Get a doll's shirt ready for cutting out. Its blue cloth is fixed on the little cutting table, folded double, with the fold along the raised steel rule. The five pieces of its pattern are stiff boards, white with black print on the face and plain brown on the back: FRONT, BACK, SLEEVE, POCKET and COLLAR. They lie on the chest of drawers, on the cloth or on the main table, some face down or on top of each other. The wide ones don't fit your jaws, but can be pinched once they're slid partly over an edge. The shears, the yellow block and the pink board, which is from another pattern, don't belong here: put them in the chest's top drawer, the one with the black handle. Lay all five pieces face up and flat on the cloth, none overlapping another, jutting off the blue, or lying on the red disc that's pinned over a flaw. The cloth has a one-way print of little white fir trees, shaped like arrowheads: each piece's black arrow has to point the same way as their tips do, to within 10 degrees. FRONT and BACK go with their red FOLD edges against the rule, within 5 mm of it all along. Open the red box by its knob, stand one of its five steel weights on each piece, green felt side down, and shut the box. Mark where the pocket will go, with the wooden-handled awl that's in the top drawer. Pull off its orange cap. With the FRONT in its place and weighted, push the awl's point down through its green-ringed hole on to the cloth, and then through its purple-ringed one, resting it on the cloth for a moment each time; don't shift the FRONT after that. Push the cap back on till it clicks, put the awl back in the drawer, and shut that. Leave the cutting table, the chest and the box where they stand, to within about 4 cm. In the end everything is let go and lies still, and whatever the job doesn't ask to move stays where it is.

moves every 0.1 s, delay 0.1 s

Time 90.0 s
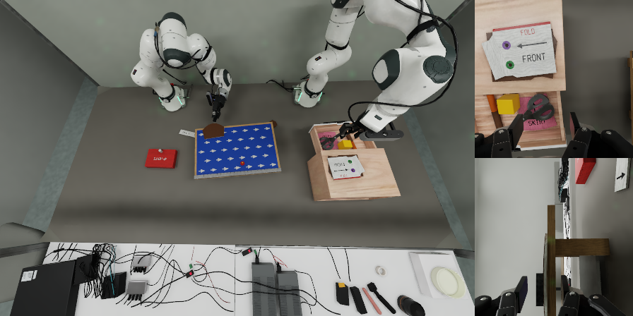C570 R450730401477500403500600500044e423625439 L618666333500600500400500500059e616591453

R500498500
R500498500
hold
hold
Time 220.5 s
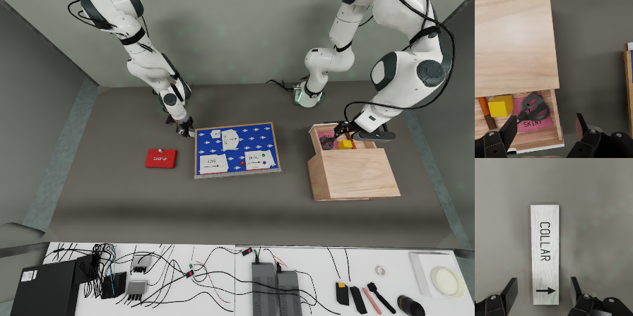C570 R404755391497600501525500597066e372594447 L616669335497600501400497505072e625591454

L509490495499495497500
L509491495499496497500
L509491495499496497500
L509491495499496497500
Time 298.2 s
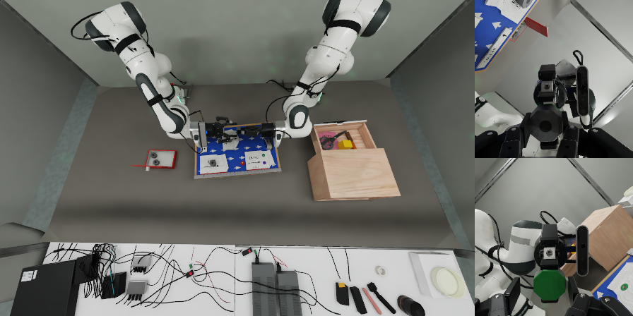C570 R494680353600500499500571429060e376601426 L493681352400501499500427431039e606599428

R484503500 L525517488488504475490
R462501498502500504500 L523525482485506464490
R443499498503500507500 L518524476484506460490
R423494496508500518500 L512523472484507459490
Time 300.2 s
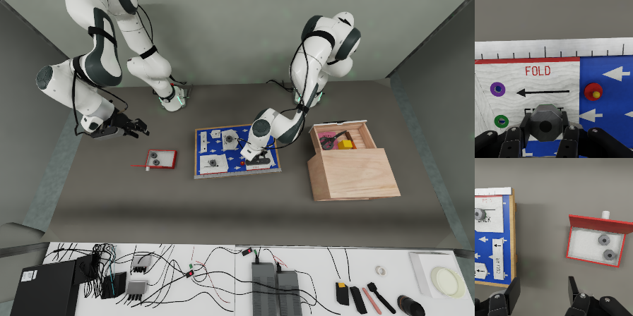C570 R377668340517599499402517491060e363593460 L515723331496600504400497491039e587612417

R463493475502508516500 L496506485496500496490
R478495478501505510500 L496506485496500496490
R487496481500503507500 L496506485496500496490
R492496483500502506500 L496506485496500496490
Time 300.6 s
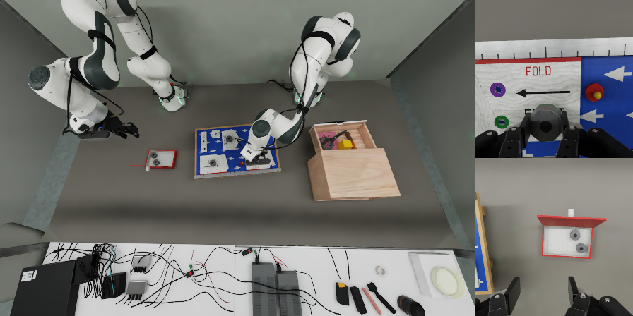C570 R367667337505600501400505499060e363593457 L515723331496600504400497491039e587613416

R493496484500502505500 L496506485496500496490
R494496485500502505500 L494505486496500497490
R493496484499501504500 L494503490497500498490
R495497486499501503500 L495501493
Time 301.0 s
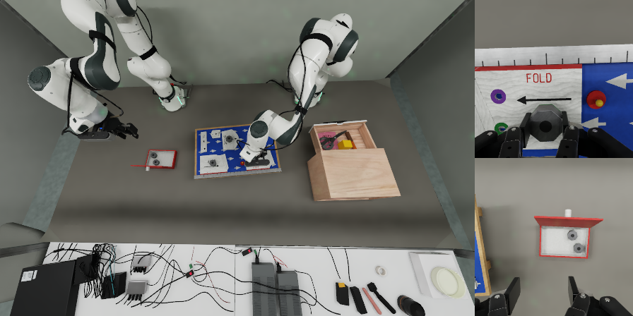C570 R366667336502600501400502499060e363593456 L515724328499600501400499492039e586614416

R497498489 L498499496
R498499493 L500498498
R500499497 L502497500
L503498502
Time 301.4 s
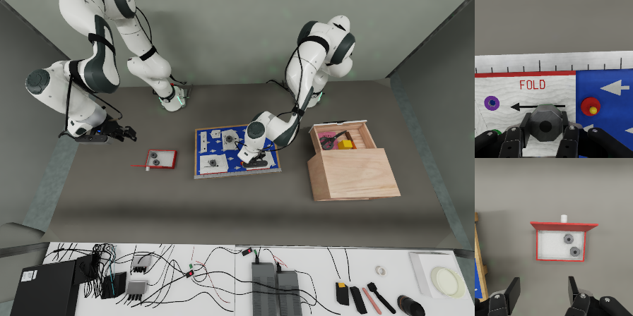C570 R365666333500600500400500500060e363593453 L513725326500600500400500492039e584616415

R500499503 L502499503
R500499503 L502499503
R500500503 L502499503
R500500503 L502499503
R500500503 L502499503
R500500503 L502499503
R500500503 L502499503
R500500503 L502499503
R500500503 L502499503
R500500503 L502499503
R500500503 L502499503
R500500502 L502498503
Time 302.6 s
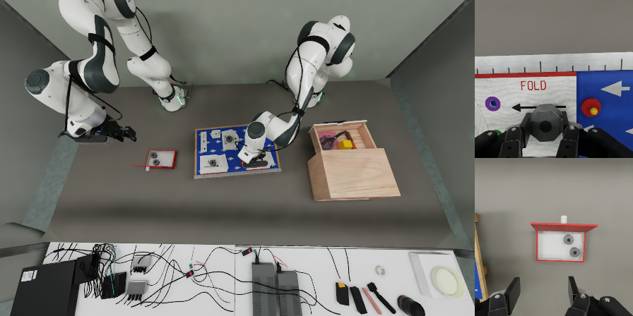C570 R365666333500600500400500500060e363593453 L514725326500600500400500492039e584616415

L501498502
L500499502
hold
hold
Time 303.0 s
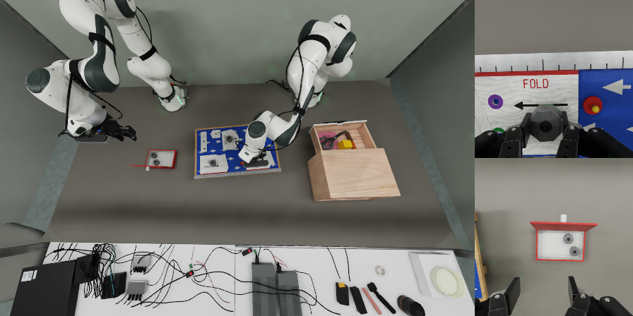C570 R365666334500600500400500500060e363593454 L514724327500600500400500491039e585615415

hold
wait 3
R498510500 L500503499
R495519501499499500500 L500506499
R489544502496497500500 L499509499
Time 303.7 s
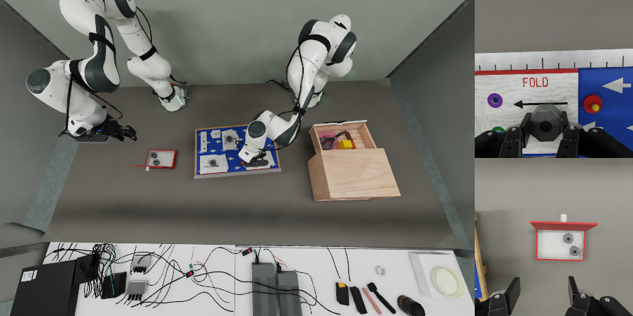C570 R365667334500600500400500500060e363593454 L514724327500600500400500491039e585615415

R482564504494495500500 L499511498
R477581508493494499500 L498511497
R474589513492493499500 L497510496
R474591515492493499500 L496509495
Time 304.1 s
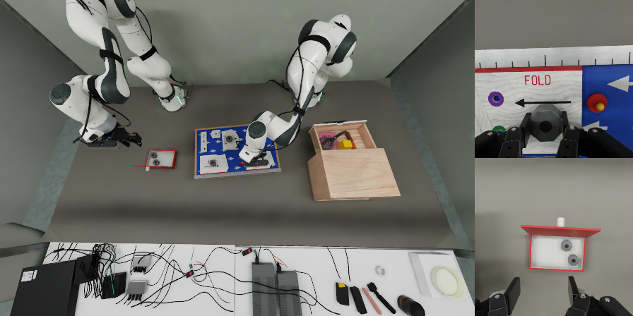C570 R361685333500600495400500497060e362593454 L515726328501600501400501491039e585615415

R475590515491493499500 L495508494
R477589513491493499500 L495507494499500501514
R478590510492492498500 L495507493499500501514
R480589506493493498500 L495507494499500501514
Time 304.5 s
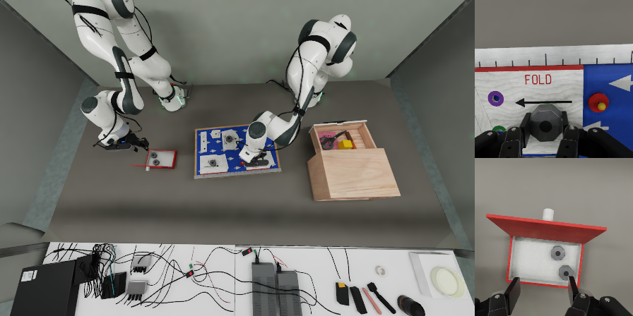C570 R353713338500599486400499491060e361593452 L515726328501600501400501491042e585615415

R481588502494494497500 L495507494499500501507
R486580495496496498500 L496499496
R491573490498497498500 L497491497
R496559486 L509466498
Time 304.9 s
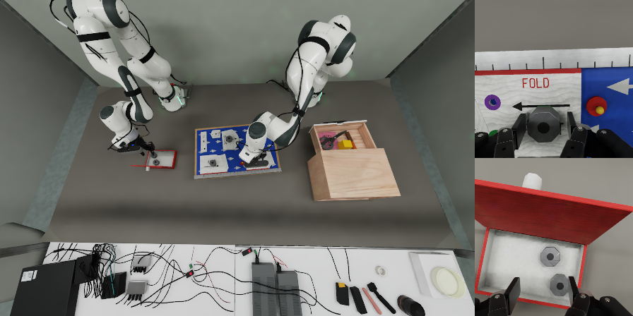C570 R347737341502598480401499486060e358595440 L514727327500600500400500491053e585615415

R499548484 L521444500500501500500
R501535483 L548436504
R502526484 L571435508501503499500
R501516487 L588442513501503498500
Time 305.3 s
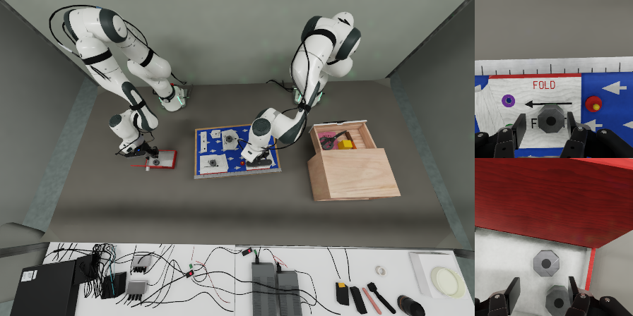C570 R347750339503598480401500485060e356599426 L519716325499600499400498491053e589611417

R500510489 L597451518501503498500
R499506491 L598456522502503498500
R499504492 L595458524502503499500
R499504493 L593458525502503499500
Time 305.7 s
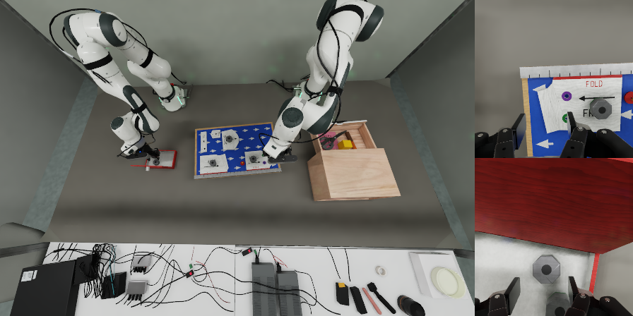C570 R347752338503598480401500485060e355601423 L544701324499600499400499493053e602601426

R499505493 L592458524501504499500
R499505494 L591458523501504499500
R499505495 L590459523501504500500
R499504497 L589459522501503500500
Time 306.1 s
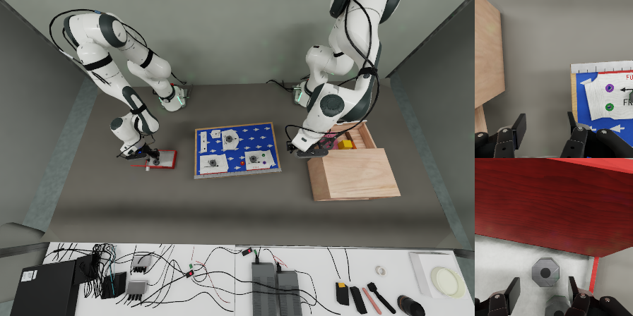C570 R347753337503598480401500484060e355601422 L571688326500600499400500495053e614594436

R500502499 L588459522501503500500
L585460521501503500500
R501498501 L583461521502503500500
R500497501 L572467520502503500500
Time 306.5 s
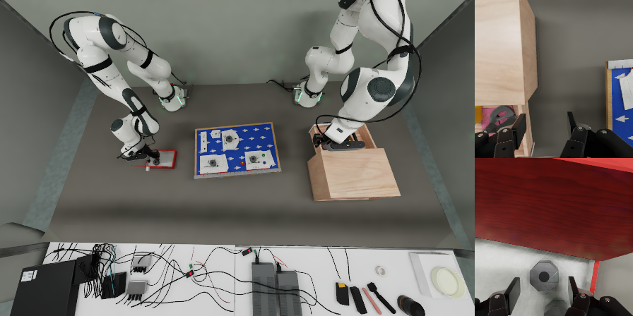C570 R347754336504598480401500484060e355602420 L597676328500600499400500496053e622592446

R500497501 L562471518502503501500
R500498501 L543479515502503501500
R500498501 L529484512502503500500
R500498501 L515490510502503500500
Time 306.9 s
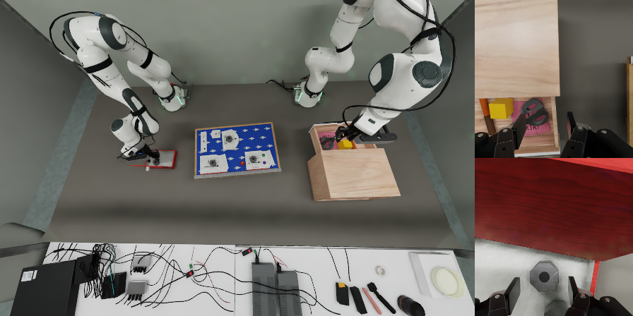C570 R347754336504598480401500484060e355602420 L615668331500600499400500497053e626591452

R500498501 L507493508502503500500
R500498501 L504495508
R500498501 L503495508
R500498501 L503495508
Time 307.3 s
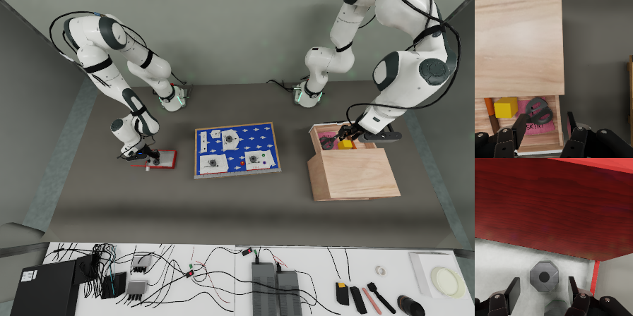C570 R347754336504598480401500484060e355602420 L617668331500600499400500498053e627591452

R500498501 L503495508
R500498501 L503495506
R500498501 L502495504
R500498502 L501497503
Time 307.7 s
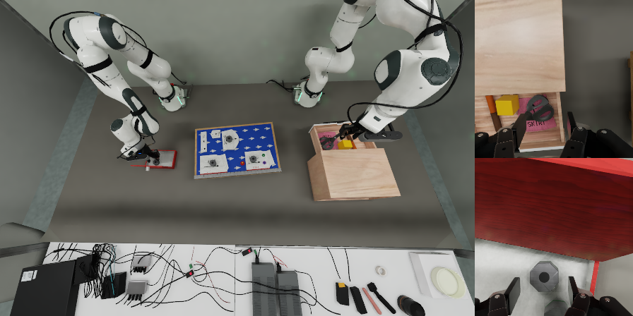C570 R347754336504598480401500484060e355602420 L618667333500600500400500500053e627591453

R500499502 L499499502
R500500503 L498500501
R501501503 L498501500
R501501503
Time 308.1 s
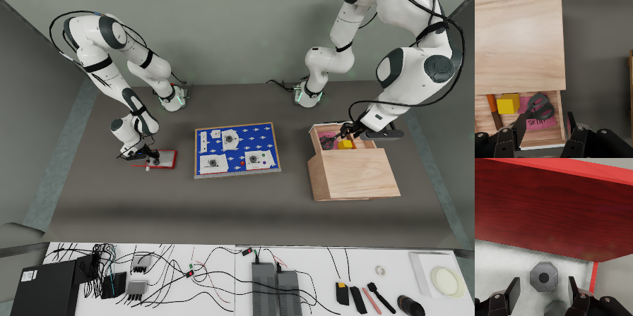C570 R347753336504598479401500484060e355602421 L618666333500600500400500500053e627591453

R500500502
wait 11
R500503500
R500505499500501501500
R500508498
R501510497
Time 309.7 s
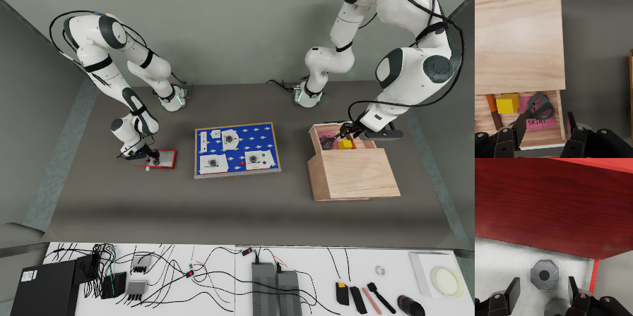C570 R347754337504598480401500484060e355602421 L618666334500600500400500500053e627591453

R502513496
R503516495
R502519494
R502521493
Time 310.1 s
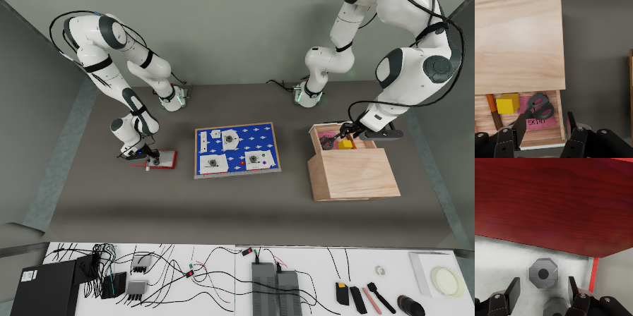C570 R346754337503598481401500485060e355602420 L618666334500600500400500500053e627591453

R502518492
R502515491
R502512490
R503510489
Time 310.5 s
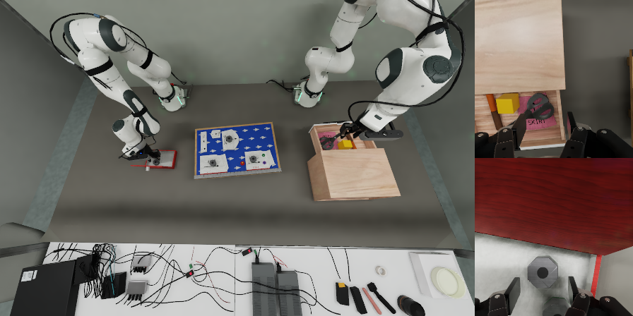C570 R346757338503598481401500485060e355603418 L618666334500600500400500500053e627591453

R503509489
R503509490
R503508493
R502505496
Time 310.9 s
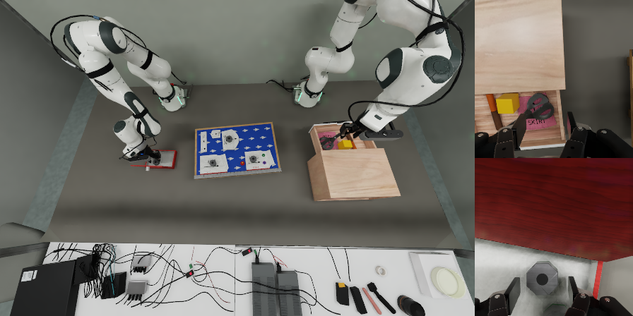C570 R347758336503598480401500485060e354604416 L618666334500600500400500500053e627591453

R501501498
hold
R499496501
R499497502
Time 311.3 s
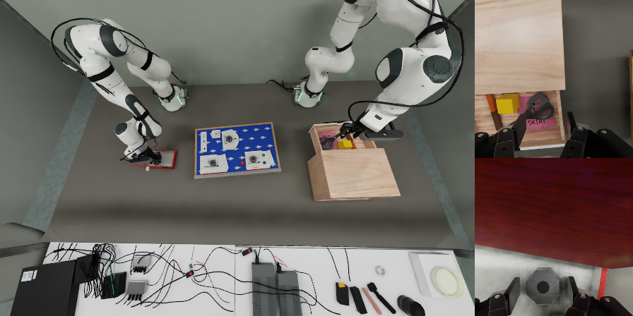C570 R347760335503598480401500485060e354606414 L618666333500600500400500500053e627591453

R499497502
R499497502
R499497502
R499497502
R499497503
R499497503
R499497503
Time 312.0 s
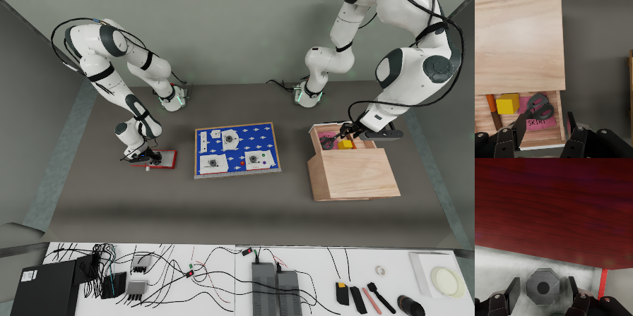C570 R347760335503598480401500485060e354606414 L618666333500600500400500500053e627591453

R499498503
R499499504
R499500504
R499500503
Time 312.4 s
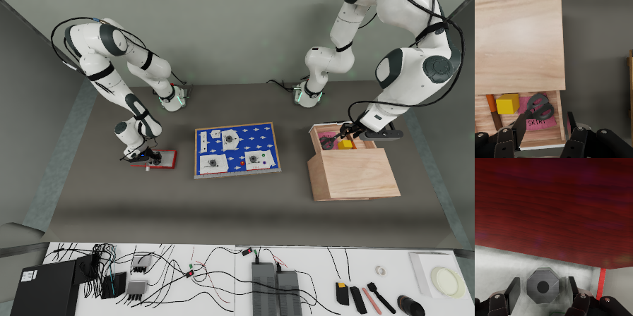C570 R347759335502598479401499485060e354605415 L618666333500600500400500500053e627591453

hold
hold
hold
hold
R500500500500500499460
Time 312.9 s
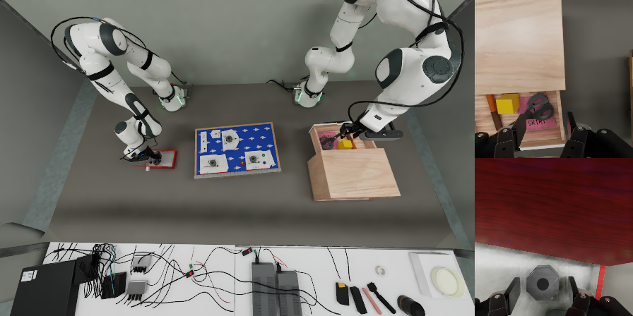C570 R347759335502598480401499485060e354605415 L618666333500600500400500500053e627591453

R500500499500500499460
R500500499500500499460
R501500499500500500460
R502500499500499500461
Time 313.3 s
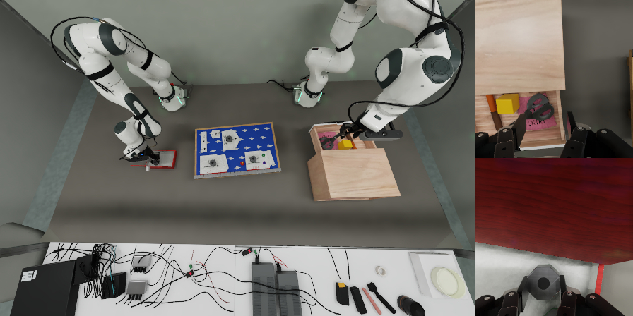C570 R346759336503598480401500486039e354605415 L618666333500600500400500500053e627591453

R502500499500499500461
R502500499500499500461
R502500499
R501493500
R501487502
R500473503
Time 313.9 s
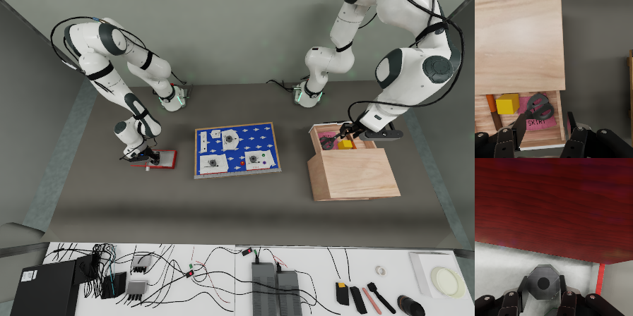C570 R347759336503598480401500486039e354604416 L618666333500600500400500500053e627591453

R499462504
R507444507499498501490
R516431511499496501490
R533423516499493501490
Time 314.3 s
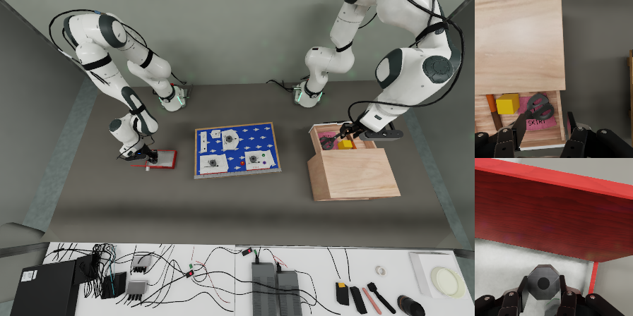C570 R348750336504598481402501483039e356600424 L618666333500600500400500500053e627591453

R546419520498491500490
R558425525498490500490
R566433528498490501490
R573445529498491501490
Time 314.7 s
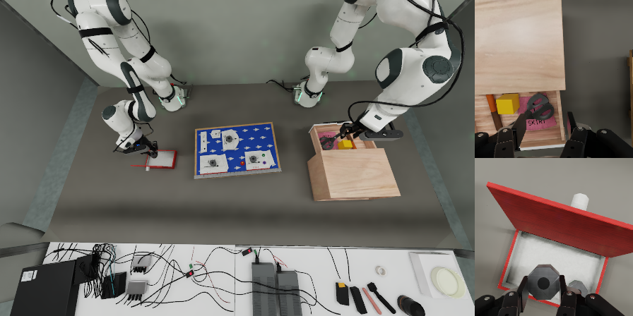C570 R361728341506598482404501472039e360594446 L618666333500600500400500500053e627591453

R577455529498491501490
R580464528498492500490
R581469527498492500490
R583474526498492499490
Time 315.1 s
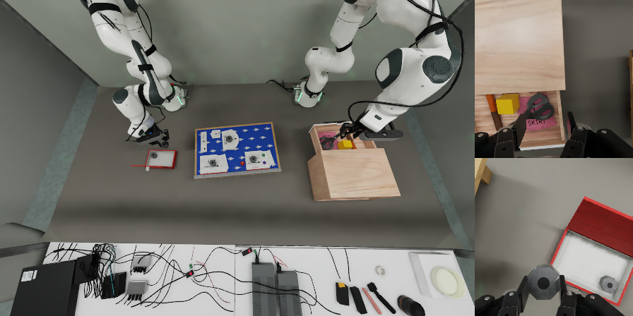C570 R384714350507598483408500461039e363593464 L618666333500600500400500500053e627591453

R586477526498492498490
R588481526499493498490
R591483525499493497490
R594487524500492496490
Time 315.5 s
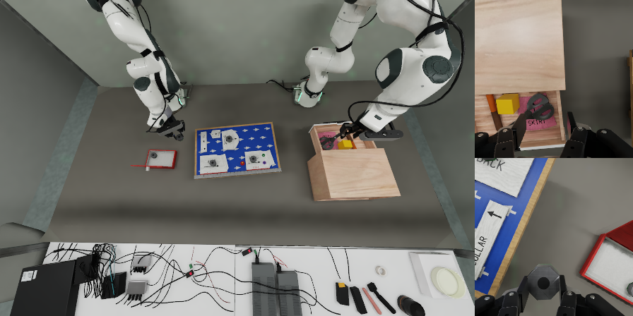C570 R408709359506598483413497452039e364594471 L618666333500600500400500500053e627591453

R597490523500491495490
R598501522501489495490
R599511521502488495490
R589524516503488495490
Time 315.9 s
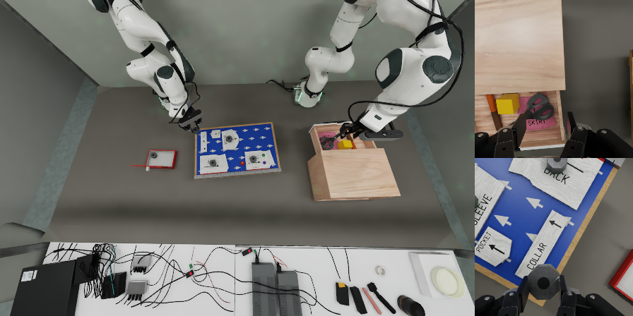C570 R433707369507598481419495442039e366594471 L618666333500600500400500500053e627591453

R580533510502488495490
R557536500502492495490
R539535495502496495490
R526527491502499495490
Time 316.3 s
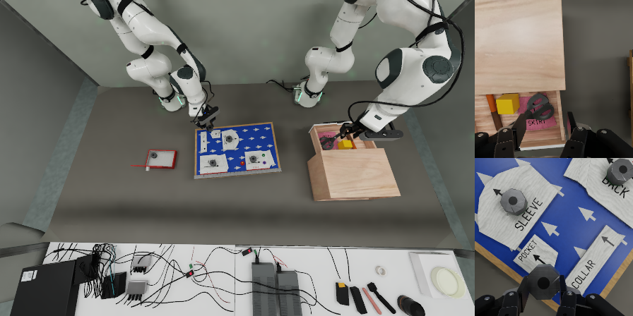C570 R450715376510598484427496432039e370593461 L618666333500600500400500500053e627591453

R520519490501501496490
R517512490500502496490
R516509490499502496490
R515505490499502496490
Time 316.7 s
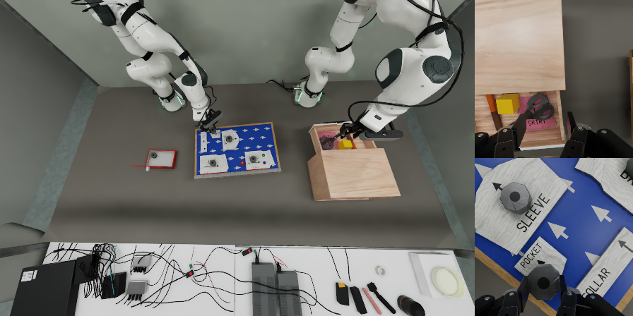C570 R452722376511598486428498431039e373594454 L618666333500600500400500500053e627591453

R514503490499502496490
R514502491499502496490
R514501491499502496490
R513501491499502496490
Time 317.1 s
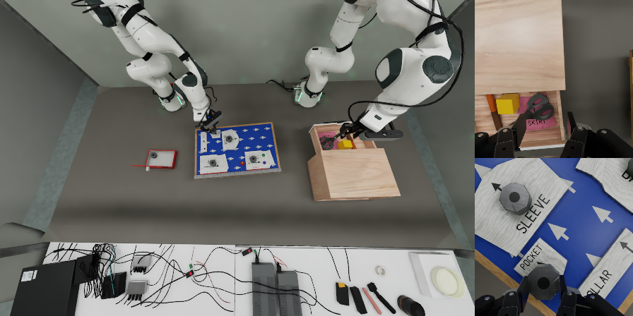C570 R452723376511598486428498431039e373594453 L618666333500600500400500500053e627591453

R513501491499501496490
R512502492500501497490
R509502494
R506501496
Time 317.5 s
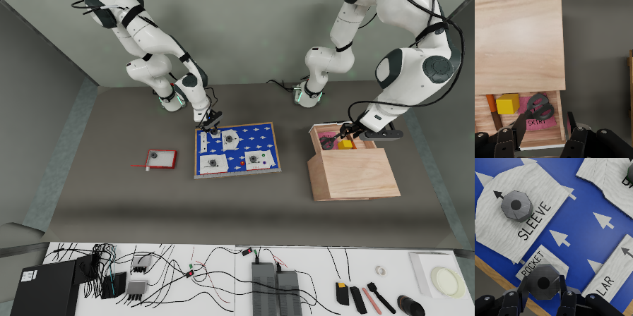C570 R455723374513598484427499432039e373594451 L618666333500600500400500500053e627591453

R503500498
hold
R499498501
R498498501
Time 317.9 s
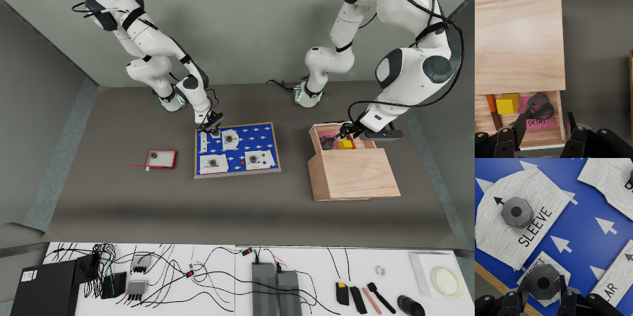C570 R456724373514598485427500432039e374594449 L618666333500600500400500500053e627591453

R498498501
R498498501
R498498501
R498498501
R498498501
R498498501
R498498501
R498498501
R498499502
R498499502
R498500502
R498501502
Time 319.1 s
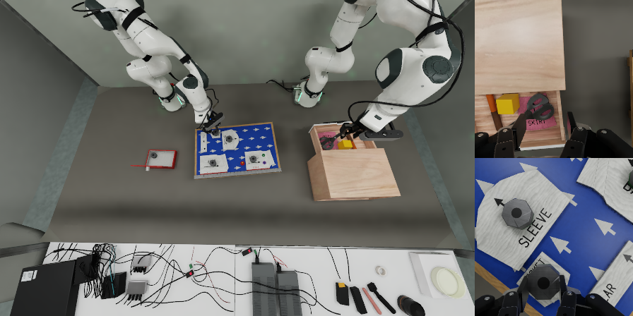C570 R456723373514598485427500432039e374594449 L618666333500600500400500500053e627591453

R498501502
R498501502
hold
hold
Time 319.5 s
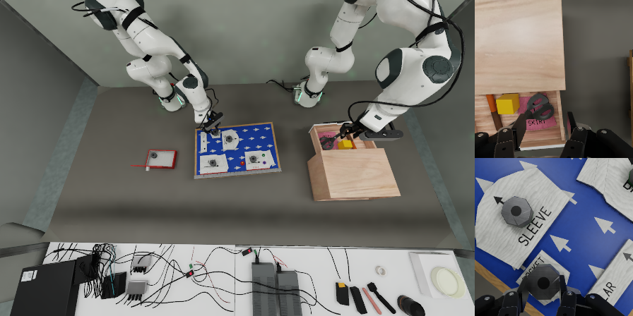C570 R456723373514598485427500432039e374594449 L618666333500600500400500500053e627591453

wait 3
R500503500
R500506500
R501508500
R501510499
R503510499
R504511498
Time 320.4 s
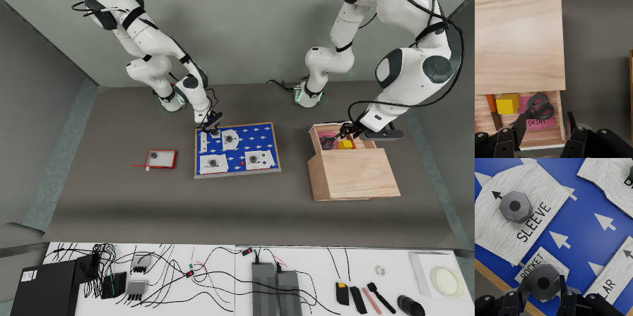C570 R455724374513598485427499431039e374594450 L618666333500600500400500500053e627591453

R505509497
R506508497
R507508496500501498514
R507507496500501498514
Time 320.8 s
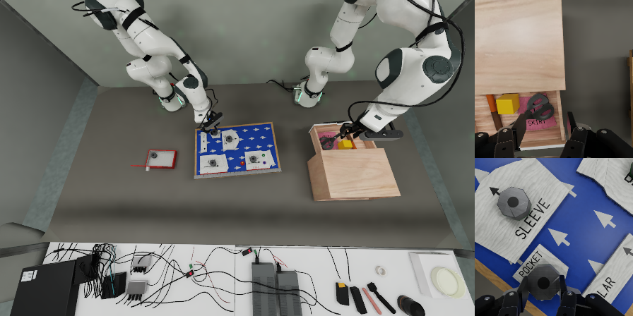C570 R454725374512598485427498431039e374594449 L618666333500600500400500500053e627591453

R508507496501501497514
R506508497501501498507
R504500499
R503491499
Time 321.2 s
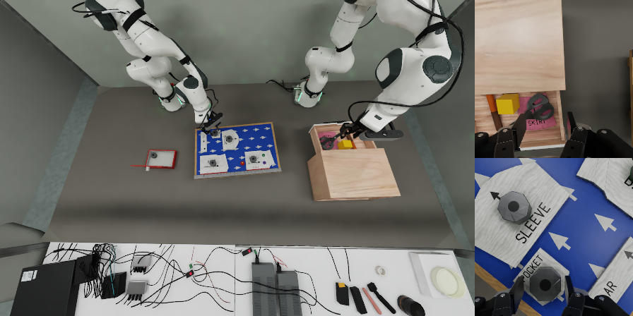C570 R455725373513598484427499432053e374594449 L618666333500600500400500500053e627591453

R489471496
R474453493501499500500
R446456490
R425464489500496500500
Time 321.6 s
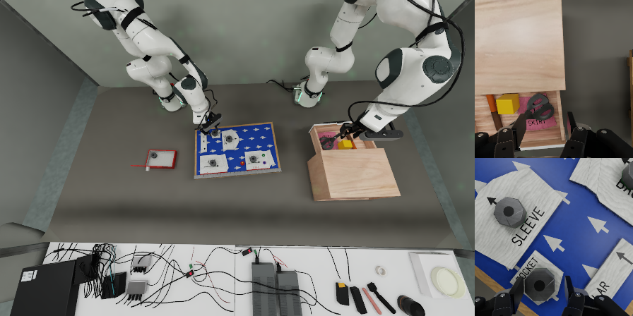C570 R452721370514598485426500432053e373594451 L618666333500600500400500500053e627591453

R411479491499496500500
R405492495500496500500
R406500497501496500505
R409503497501496499505
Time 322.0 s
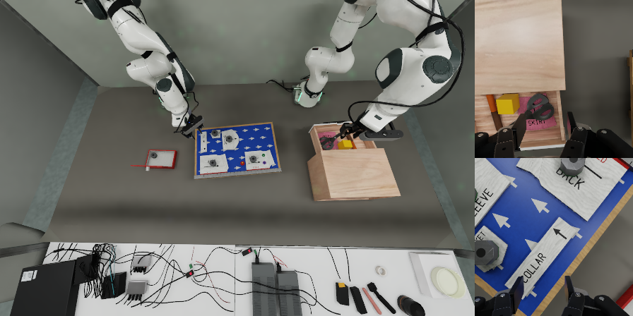C570 R427716363513598484428499431053e366593461 L618666333500600500400500500053e627591453

R411505496501496499506
R412506494501496498500
R414508492500496498500
R415510491500496498500
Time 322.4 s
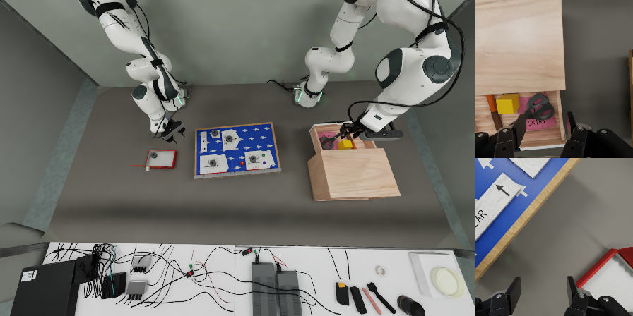C570 R399720358513598486429499429058e361593464 L618666333500600500400500500053e627591453

R417513489499496498500
R418517487499496498500
R419524485499495498500
R420531484500495499500
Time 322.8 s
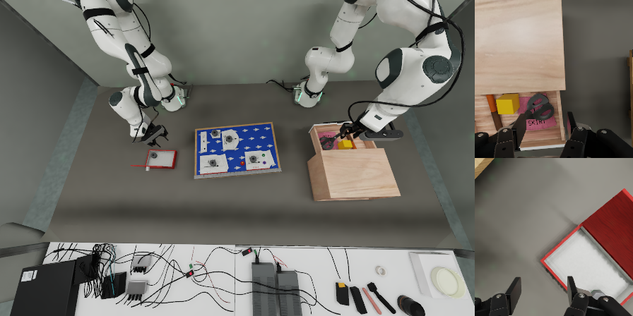C570 R372724354514598485431499428058e357593461 L618666333500600500400500500053e627591453

R424538481500495499500
R428542478501496499500
R447547478501496499500
R465552479501497499500
